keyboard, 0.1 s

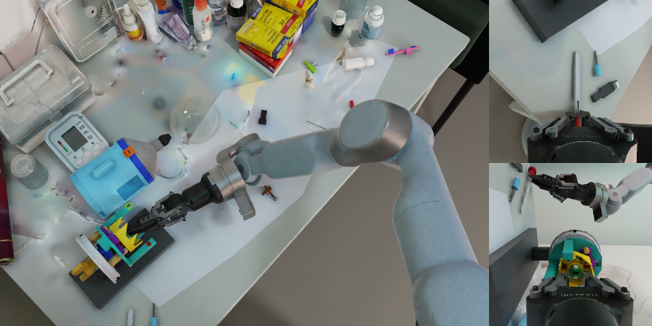R -225 1160 290, -87 1 -49, -2 -100 2, 22. L -241 1263 44, 53 82 23, 83 -55 3, 9. Camera 1280, 0 94 35, 100 0 0

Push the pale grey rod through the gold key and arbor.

R> x8 L> r1 x9
